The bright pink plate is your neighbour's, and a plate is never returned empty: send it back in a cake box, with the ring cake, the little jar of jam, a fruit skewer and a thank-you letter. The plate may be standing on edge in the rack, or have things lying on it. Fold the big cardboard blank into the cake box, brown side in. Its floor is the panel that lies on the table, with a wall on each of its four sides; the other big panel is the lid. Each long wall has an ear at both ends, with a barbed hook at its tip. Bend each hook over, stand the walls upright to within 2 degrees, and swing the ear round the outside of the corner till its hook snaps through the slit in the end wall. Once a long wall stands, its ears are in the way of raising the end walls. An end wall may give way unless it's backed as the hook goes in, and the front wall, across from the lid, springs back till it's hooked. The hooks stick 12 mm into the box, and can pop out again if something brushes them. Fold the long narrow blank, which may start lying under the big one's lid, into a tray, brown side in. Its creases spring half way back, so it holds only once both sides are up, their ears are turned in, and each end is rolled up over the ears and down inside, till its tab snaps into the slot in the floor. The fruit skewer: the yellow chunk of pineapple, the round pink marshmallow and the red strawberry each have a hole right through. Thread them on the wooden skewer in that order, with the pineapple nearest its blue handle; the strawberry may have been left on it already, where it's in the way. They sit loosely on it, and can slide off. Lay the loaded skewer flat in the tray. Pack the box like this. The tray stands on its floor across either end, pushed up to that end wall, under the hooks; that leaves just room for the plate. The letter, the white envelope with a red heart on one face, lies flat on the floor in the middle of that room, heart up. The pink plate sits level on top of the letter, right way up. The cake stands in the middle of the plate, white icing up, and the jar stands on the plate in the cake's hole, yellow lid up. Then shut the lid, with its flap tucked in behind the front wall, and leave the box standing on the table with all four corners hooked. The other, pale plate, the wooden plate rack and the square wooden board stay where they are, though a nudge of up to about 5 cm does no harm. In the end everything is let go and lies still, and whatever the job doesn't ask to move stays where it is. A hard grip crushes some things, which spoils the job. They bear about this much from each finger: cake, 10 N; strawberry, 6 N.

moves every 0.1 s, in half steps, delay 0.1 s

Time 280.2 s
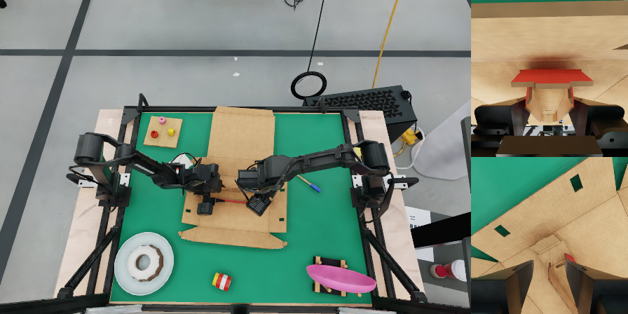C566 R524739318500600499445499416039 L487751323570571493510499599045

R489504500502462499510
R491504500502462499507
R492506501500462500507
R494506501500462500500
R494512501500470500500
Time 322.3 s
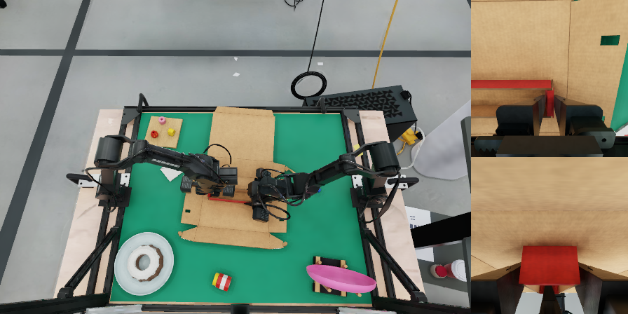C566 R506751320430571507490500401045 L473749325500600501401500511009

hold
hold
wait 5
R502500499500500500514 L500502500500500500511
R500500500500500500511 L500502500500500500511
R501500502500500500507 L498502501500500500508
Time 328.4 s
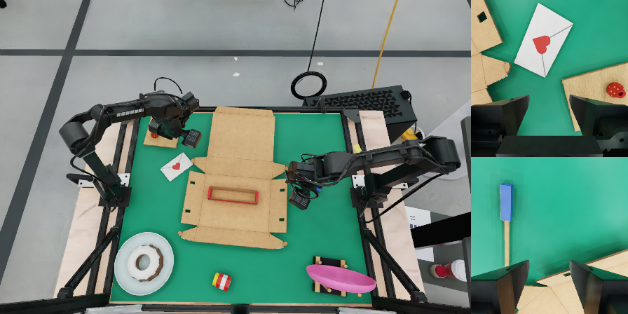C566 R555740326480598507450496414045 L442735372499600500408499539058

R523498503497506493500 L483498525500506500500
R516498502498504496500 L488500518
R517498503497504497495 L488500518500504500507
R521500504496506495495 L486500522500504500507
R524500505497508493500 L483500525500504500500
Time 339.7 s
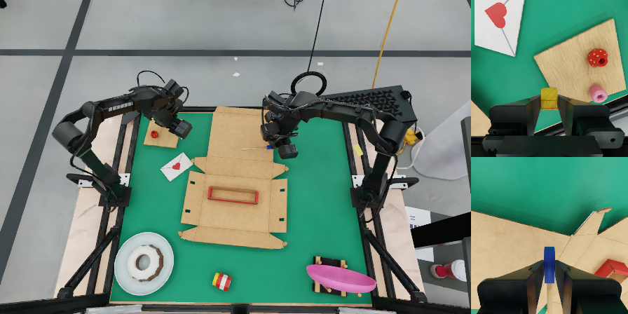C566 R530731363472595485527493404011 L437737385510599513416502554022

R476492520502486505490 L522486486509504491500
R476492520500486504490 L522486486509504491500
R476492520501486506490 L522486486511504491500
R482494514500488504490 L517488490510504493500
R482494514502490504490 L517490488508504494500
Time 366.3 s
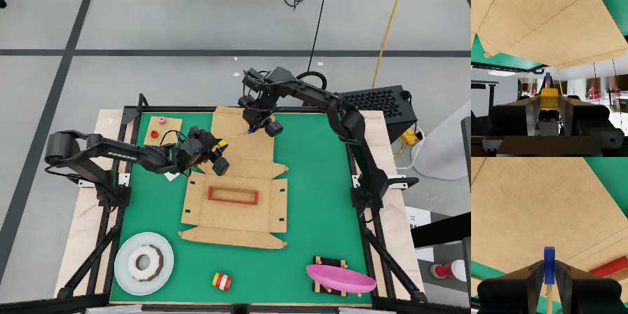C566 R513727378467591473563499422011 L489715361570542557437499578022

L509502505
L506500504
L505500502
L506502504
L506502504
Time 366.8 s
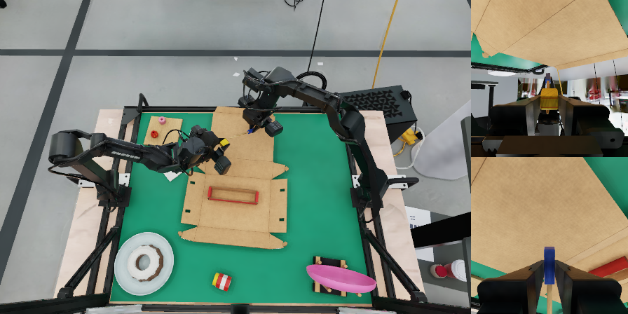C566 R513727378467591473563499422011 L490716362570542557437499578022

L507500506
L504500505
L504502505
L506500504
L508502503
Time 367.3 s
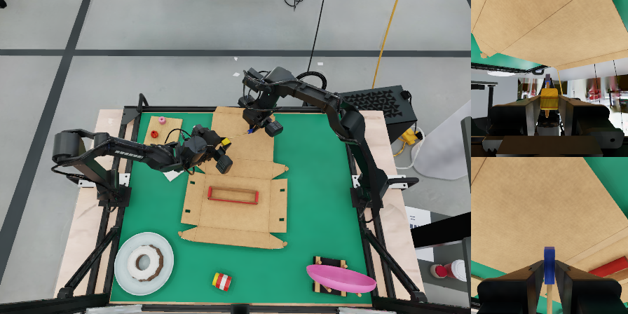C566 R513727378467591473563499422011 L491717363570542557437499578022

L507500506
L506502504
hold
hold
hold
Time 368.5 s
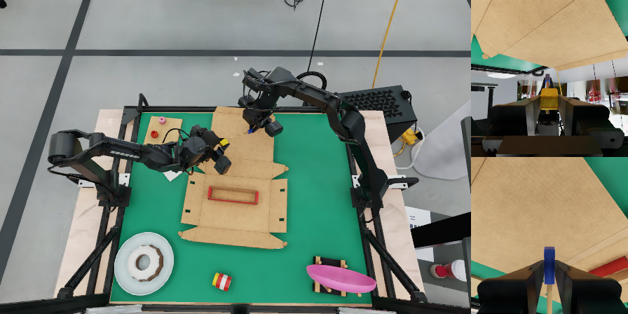C566 R513727378467591473563499422011 L489715361569545557437499578022

L489494490498500501500
L488494492
L490490491497500503500
L496484495
L500480500497500503500
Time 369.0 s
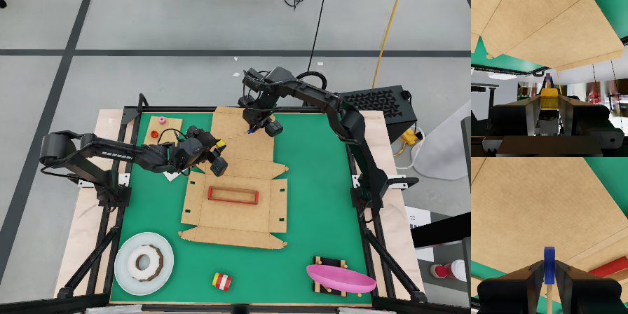C566 R513727378467591473563499422011 L486713359568547556437499578022

L505474502
L509468505497500503500
L506480504
L501492502
hold
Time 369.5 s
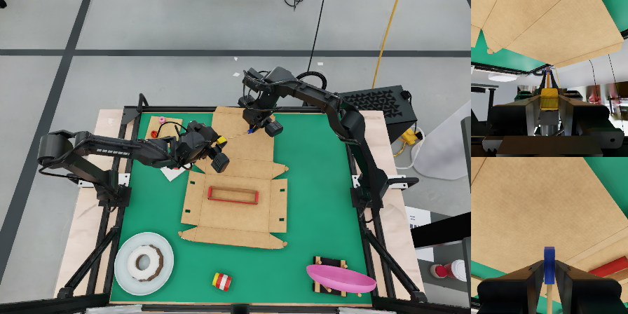C566 R513727378467591473563499422011 L487708360567549555437499578022

hold
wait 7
L491494495
L480490489499502503500
L480492489
L479504498497504508500
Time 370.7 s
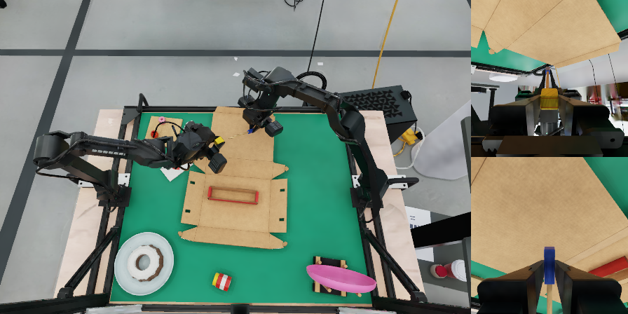C566 R513727378467591473563499422011 L485706358567550554438499578022

L477510508496506511500
L474512511495508513500
L482508508498506510500
L484508507497504508500
L483510510498506510500
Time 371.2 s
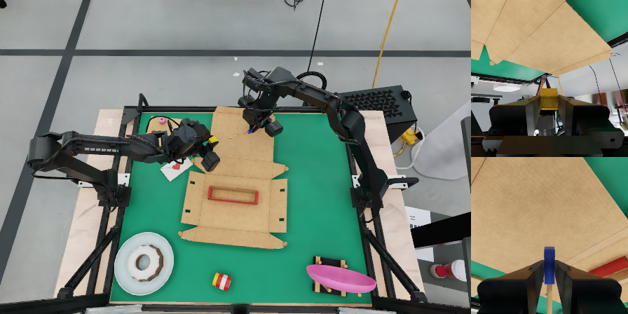C566 R513727378467591473563499422011 L480708360565557550441497581022

L476516515497508512500
L476516515497508512500
L478514514497508512500
L484510509498506510500
L484510509497506508500
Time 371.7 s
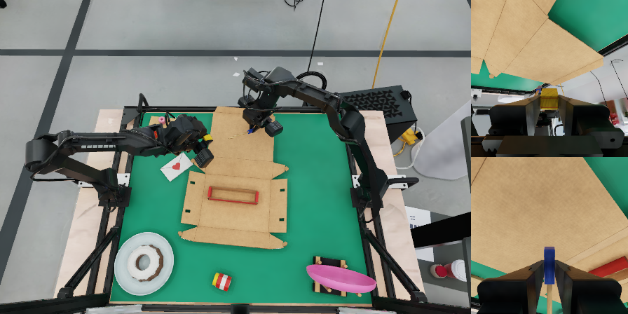C566 R513727378467591473563499422011 L474712363562565544447493585022

L481514511496506511500
L478514514497508512500
L478514514497508512500
L479514516497508512500
L483512512498506510500
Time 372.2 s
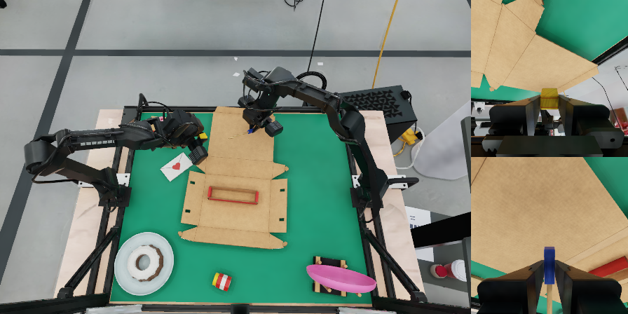C566 R513727378467591473563499422011 L469715367558572538452492588022

L484512509497506508500
L481514511496508511500
L478516514495508513500
L478514514497508512500
L481514515497508512500
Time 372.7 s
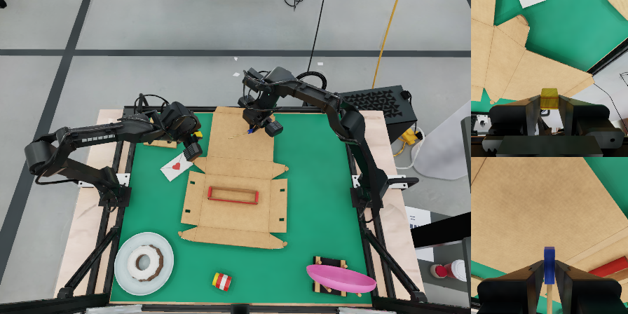C566 R513727378467591473563499422011 L464718370553578533459490590022

L485512511498506510500
L483512510498506510500
L482514513496506511500
L478514514494508511500
L478514514497508512500
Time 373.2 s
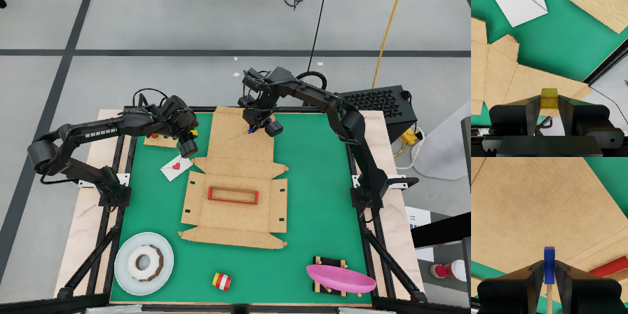C566 R513727378467591473563499422011 L459722373547584527465490593022

L478514514497508512500
L484512509496506511500
L483512512495506509500
L482514513496508511500
L478516514497508512500
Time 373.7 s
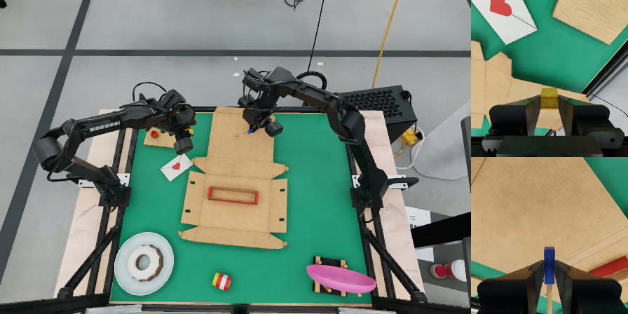C566 R513727378467591473563499422011 L454725376540589521471490595022

L480514513497508512500
L478516514497508512500
L483512512497506508500
L483512510498506510500
L480512513496506511500
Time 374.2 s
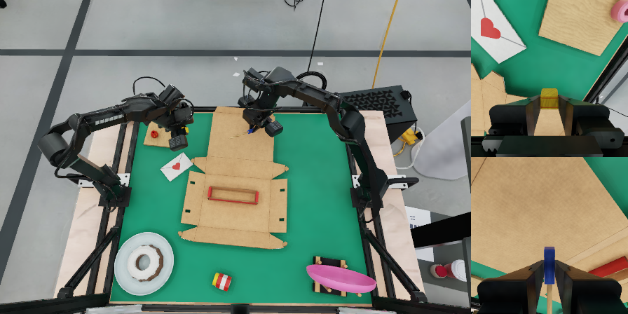C566 R513727378467591473563499422011 L450728379533593517477491597022

L478514514495508513500
L476516515497508512500
L478514514497508512500
L483510512498506510500
L483512512496506511500
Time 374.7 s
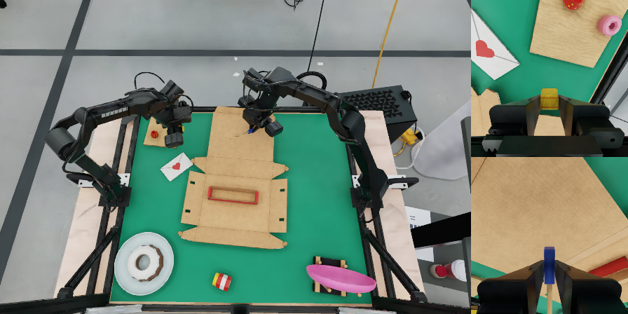C566 R513727378467591473563499422011 L444732383524596512485492599022

L480514513496508511500
L476516515496508511500
L478514514497508512500
L478516514495508513500
L483510512498506510500
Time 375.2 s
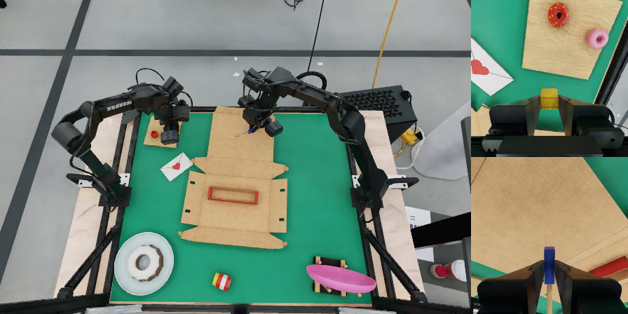C566 R513727378467591473563499422011 L439735386515599506492495600022

L483512510498506510500
L483514512498506510500
L483518510496506511500
L485514511497506508500
L487512510497506508500
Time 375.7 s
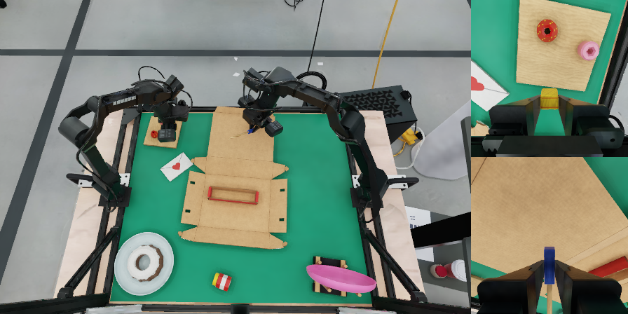C566 R513727378467591473563499422011 L435739388508600503497497600022

L486512508497504508500
L488512508497504508500
L490508507499504507500
L494510505
L496512502
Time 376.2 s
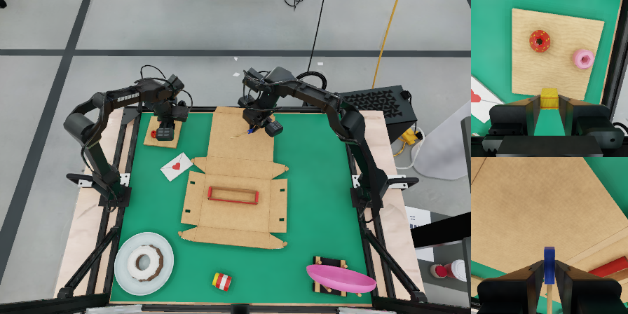C566 R513727378467591473563499422011 L432741390502600501500499600022

L498512501
L498510501499502503500
L498510501
L498510501
L498510501
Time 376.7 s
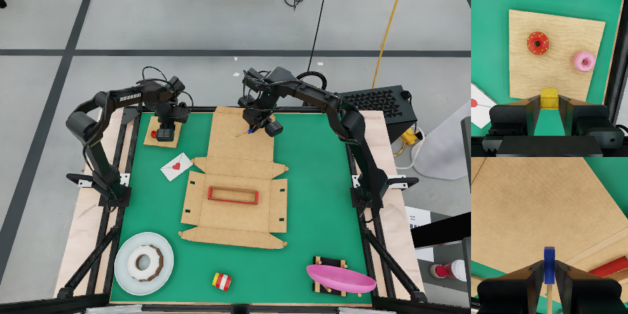C566 R513727378467591473563499422011 L432744390501600501501499600022

L500510500499502503500
L498510501
L498510501
L498508501
L498510501
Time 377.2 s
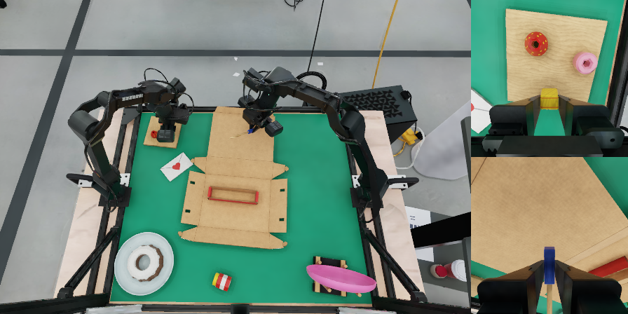C566 R513727378467591473563499422011 L432746391500600501502499600022

L498510501499500503500
L500506500
L500502500
hold
hold
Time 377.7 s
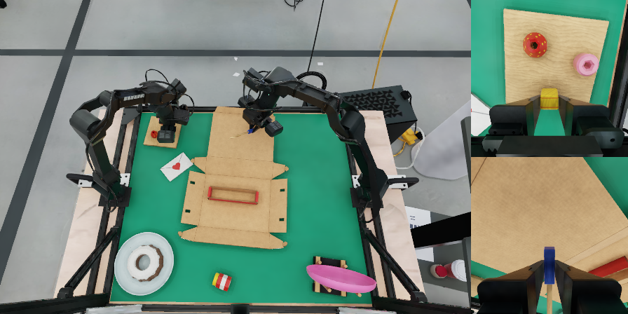C566 R513727378467591473563499422011 L432747391499600500502500600022

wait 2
L498504501
L500508500
L500508500
L500504500
L500506500
L500508500
L500510500
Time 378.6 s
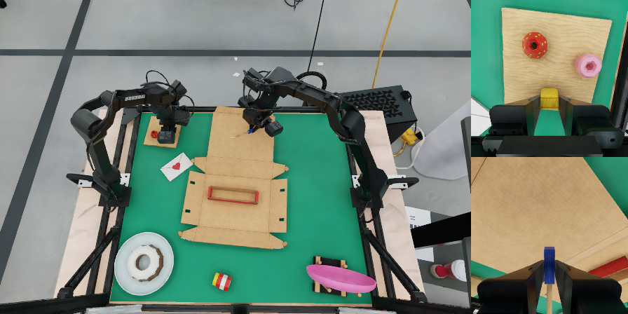C566 R513727378467591473563499422011 L432749391499600500502500600022

L500508500
L500508500
L500500500
L500500500
L500500500
hold
L500500500500500500514
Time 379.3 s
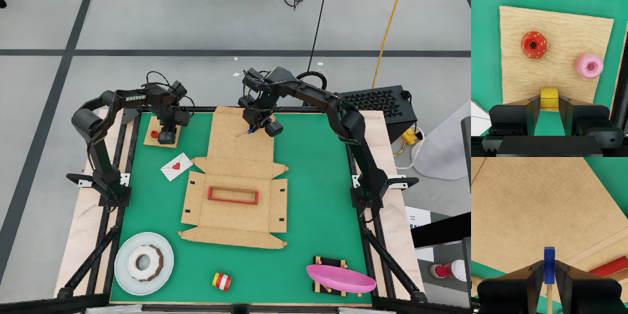C566 R513727378467591473563499422011 L432750391499600500502500600022

L500500500500500500513
L500500500500500500509
hold
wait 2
L500476500505494496500
L500450500508488492500
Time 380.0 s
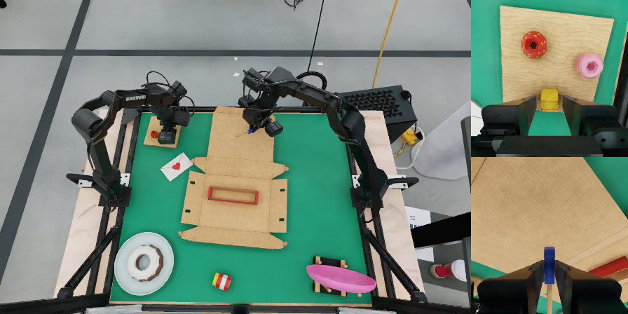C566 R513727378467591473563499422011 L432749391500600501501499600034

L501458502513480485500
L503478501518474481500
L502490499518470481500
L503488501518470481500
L502490499519472478500
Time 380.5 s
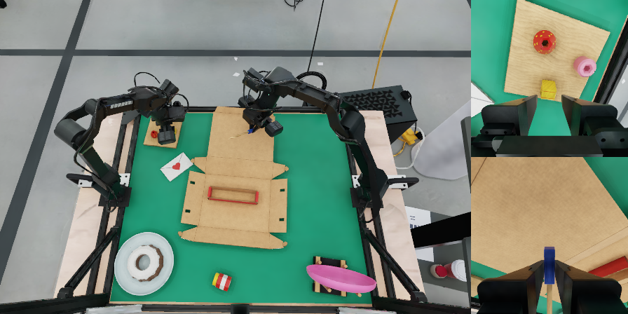C566 R513727378467591473563499422011 L432742391512598516478487597034

L502490499519472478500
L501490497520470480500
L501490497518470481500
L500492496518470481505
L500492496520470480505
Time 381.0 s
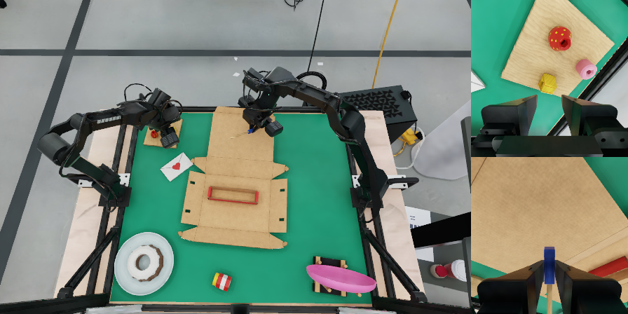C566 R513727378467591473563499422011 L432740390522591536452478585036

L501494493520472480500
L501496493520472480500
L499498494519470478500
L499498494519470478500
L499498494518470481500
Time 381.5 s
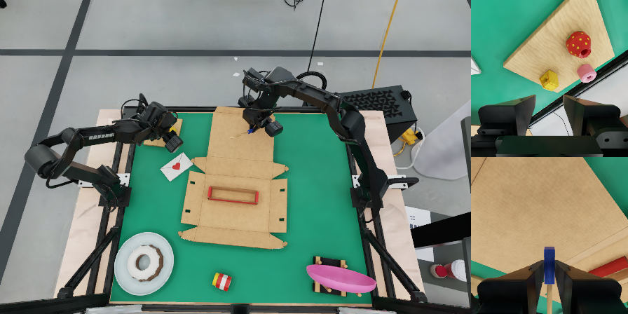C566 R513727378467591473563499422011 L432739388524578557428475565039

L501498493518470481500
L501500493520472480505
L499502492519472478505
L497502493519470478500
L498504495518470481500
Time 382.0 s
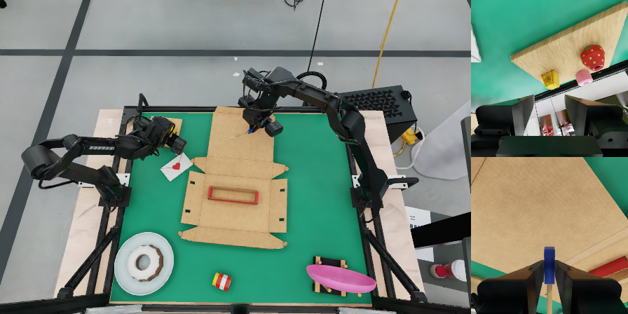C566 R513727378467591473563499422011 L432740387520564574411480541044

L498502496510482489500
L499502498510484489500
L500504496514480487500
L500502496512482488500
L498502496511480486500
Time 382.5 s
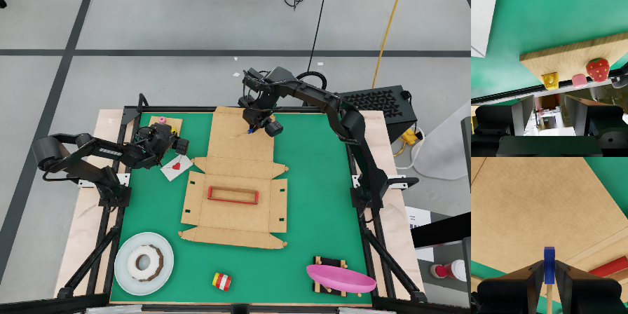C566 R513727378467591473563499422011 L433740386513553584403488522044

L498506495513478485500
L498504496511482486500
L498504496509486490500
L498506495506488493500
L499504494508488492500
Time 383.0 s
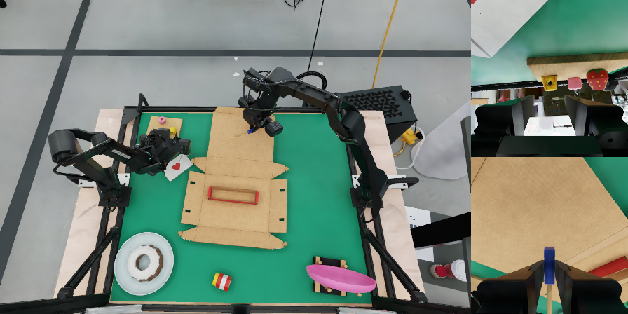C566 R513727378467591473563499422011 L432741384505544590400496508044

L500506496508488492500
L501504497506490495500
L500500500503496497500
hold
hold
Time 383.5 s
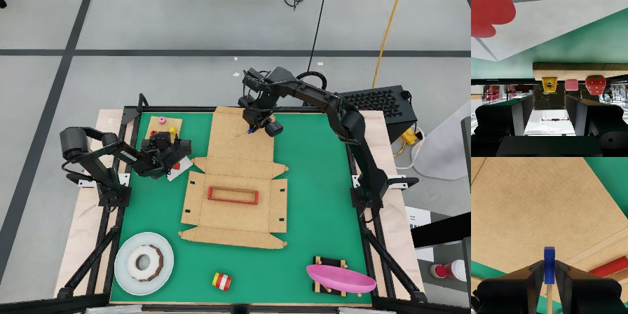C566 R513727378467591473563499422011 L432742384501541591400499502044

hold
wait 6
L501506508
L500514520
L501514522
L498516521
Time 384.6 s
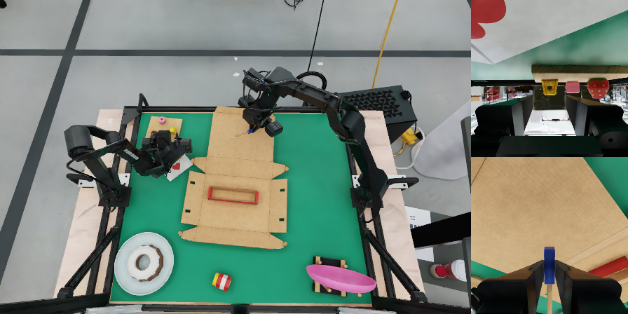C566 R513727378467591473563499422011 L432744387501541591400499502044

L501516522
L501514522
L502510519
L499508518
L500506511500498500491
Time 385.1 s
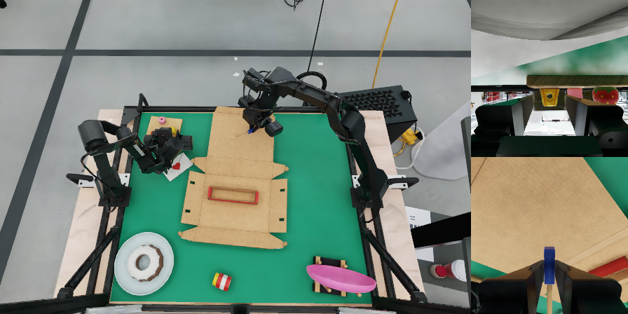C566 R513727378467591473563499422011 L432747392501541591400499502044

L502502504500500500491
L502500499500500500494
hold
hold
hold
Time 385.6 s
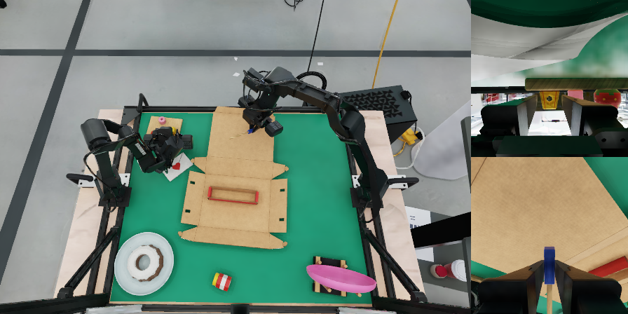C566 R513727378467591473563499422011 L432748392501541591400499501035

L501500502502500499484
L500500500500500500484
L500500500500500500490
L500500500500500500495
L500500500500500500495
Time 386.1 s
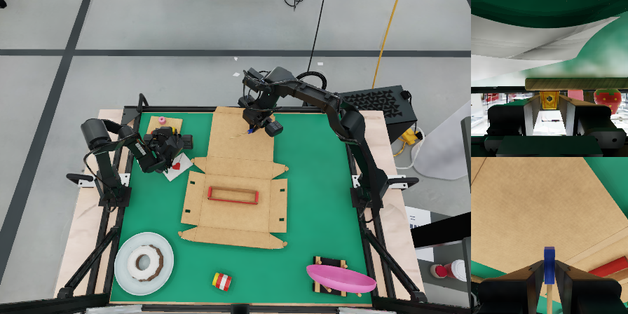C566 R513727378467591473563499422011 L432747392501540591400500501025

L500502500500500500495
L500502500500500500505
hold
L503470497498504501500
L506440495496508502500
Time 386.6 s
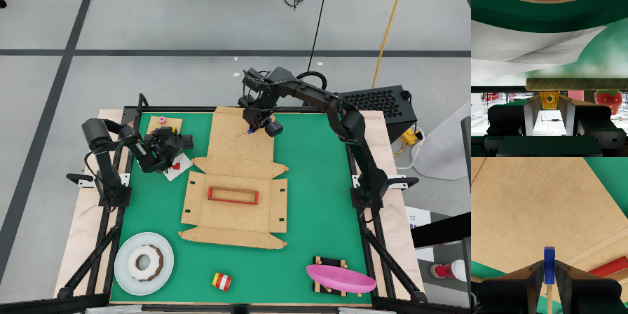C566 R513727378467591473563499422011 L433745392502540592400501502025

L529434481491516504500
L549440467486526508500
L565446458484532507500
L567450455482532508500
L550464465487522506500
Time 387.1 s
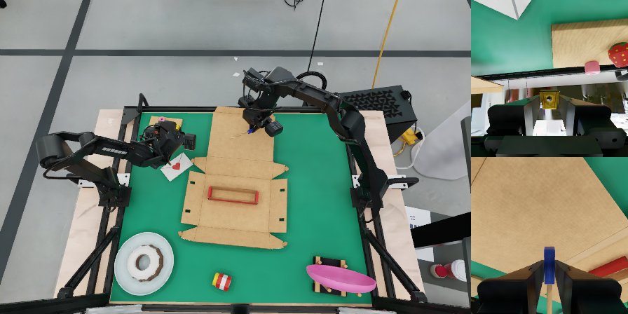C566 R513727378467591473563499422011 L444731384517552584403495523025

L531478477493514503500
L522486486495510502500
L524484485495510502500
L524486485495510502500
L522484486495510502500
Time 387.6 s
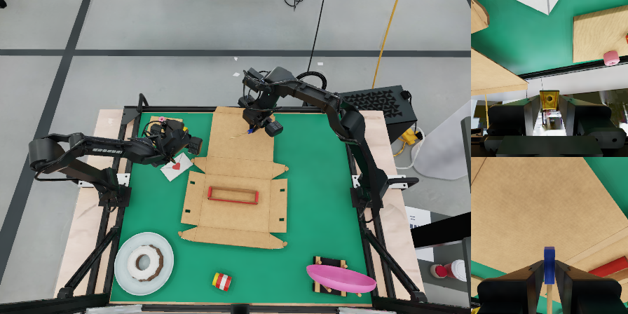C566 R513727378467591473563499422011 L450727379524557578406493533025

L517488488496508502500
L535476476491516504500
L557462461485526507500
L553464466489524505500
L531478477493516503500
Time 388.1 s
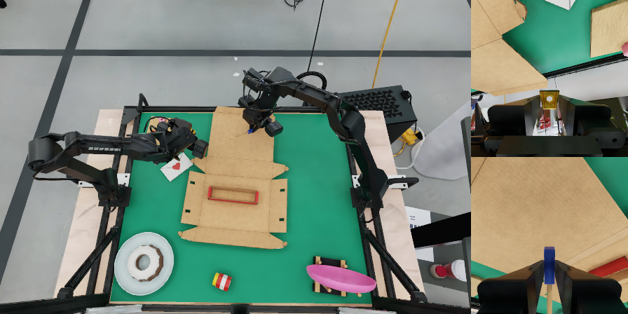C566 R513727378467591473563499422011 L459720372533565569413494548025

L522486486495510502500
L523486483495510502500
L523486483495510502500
L524484485495510502500
L517488490496508502500
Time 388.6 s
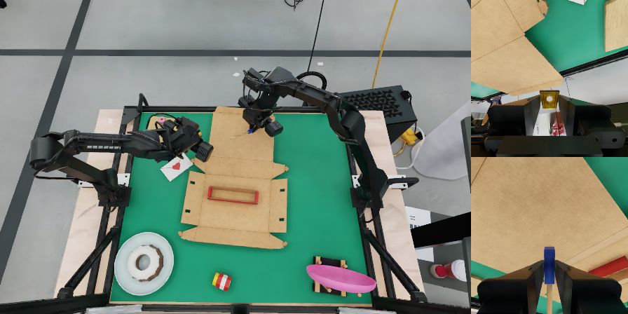C566 R513727378467591473563499422011 L465717369537569563417494555025

L517488488496508502500
L520488487495508502500
L523486483495510502500
L523486483495510502500
L523484483495510502500
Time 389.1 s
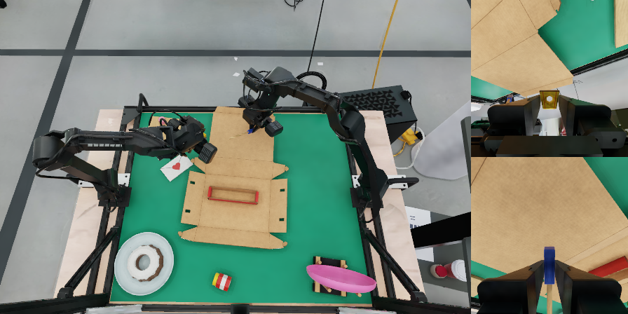C566 R513727378467591473563499422011 L469713365540572557421495561025

L524484485495512502500
L517488490496508502500
L517490488496508502500
L520488487495508502500
L522488486495510502500
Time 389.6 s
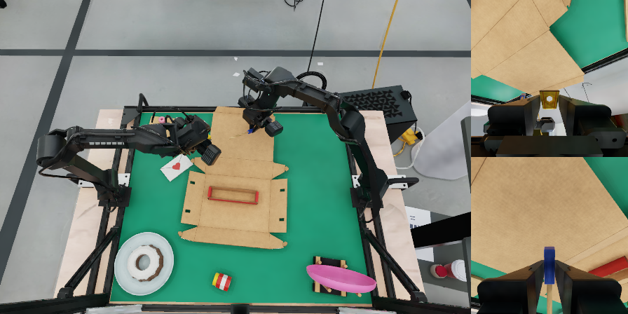C566 R513727378467591473563499422011 L474710362542575551426496567025

L522486486495510502500
L520488487495510502500
L519490489495508502500
L517490490496508502500
L514492492498506501500
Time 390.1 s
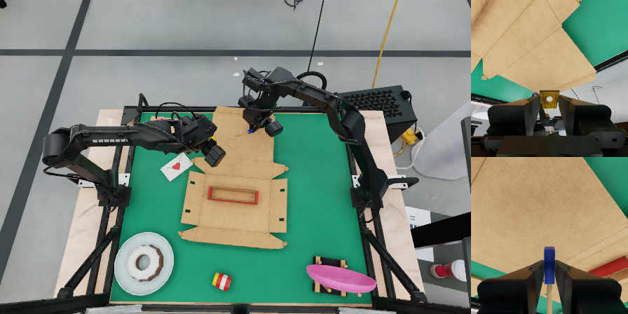C566 R513727378467591473563499422011 L478707359544578544431498573025

L513496494498506501500
L515498495496506502500
L516498497496504502500
L514496496498504501500
L512498497498504501500
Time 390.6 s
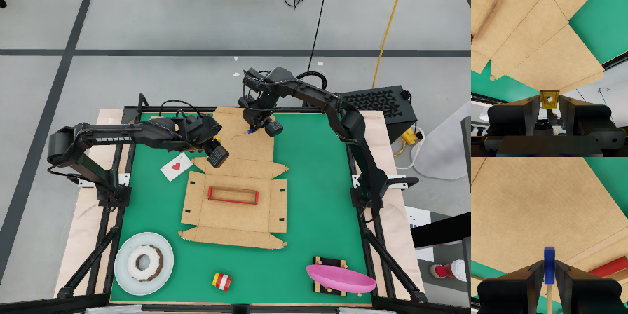C566 R513727378467591473563499422011 L482707358545579541434499575025

L510498498498504501500
L512498497498504501500
L510498498
L509500500
L508502503
